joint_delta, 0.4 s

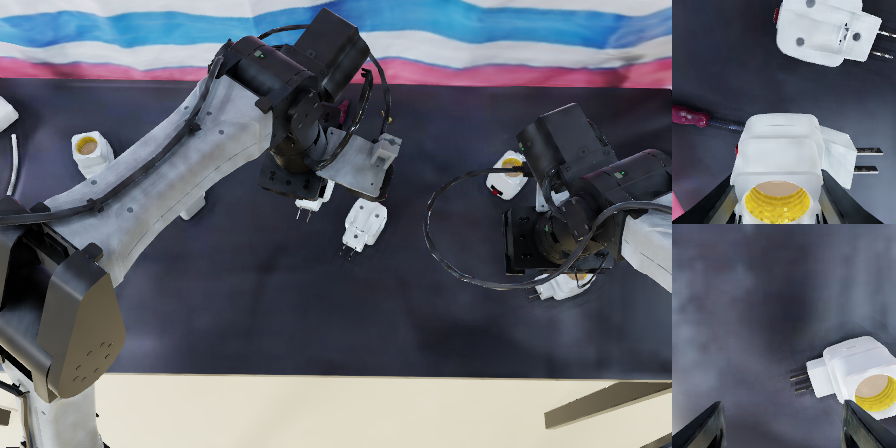R joints 24 85 59 -56 1 23, 253 -198 88, 13 5 -99, 2 -100 -4, 58. L joints -36 115 100 -65 0 70, 344 59 115, 15 -10 -98, -95 26 -17, 36. Camera -7 13 855, 36 2 -93, 1 -100 -2

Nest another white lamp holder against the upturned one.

R381405424517492191508 L483547564457506624464
